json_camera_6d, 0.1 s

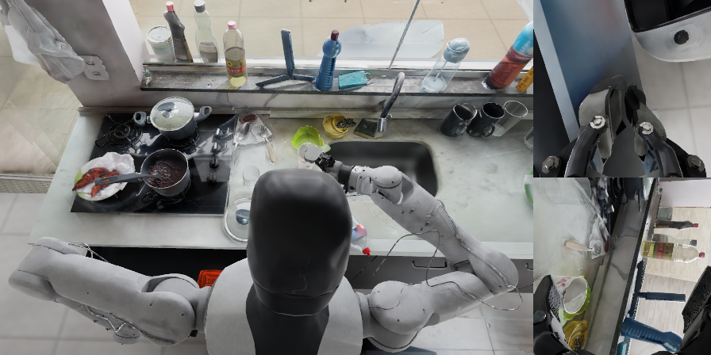R 128 -36 1009, -83 -24 50, -24 -67 -71, 119. L -253 472 1117, 56 25 79, -24 96 -13, 0. Camera 1103, -1 -50 -87
{"right": {"position": [0.128, -0.036, 1.009], "rotation": [-0.502, 0.707, -0.498, -0.237, -0.667, -0.707], "gripper": 0.119}, "left": {"position": [-0.253, 0.472, 1.117], "rotation": [0.795, 0.118, -0.594, -0.241, 0.962, -0.131], "gripper": 0.000}}

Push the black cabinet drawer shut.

{"right": {"position": [0.128, -0.036, 1.009], "rotation": [-0.501, 0.707, -0.499, -0.237, -0.667, -0.707], "gripper": 0.120}, "left": {"position": [-0.253, 0.434, 1.146], "rotation": [0.797, 0.179, -0.577, -0.228, 0.973, -0.013], "gripper": 0.000}}
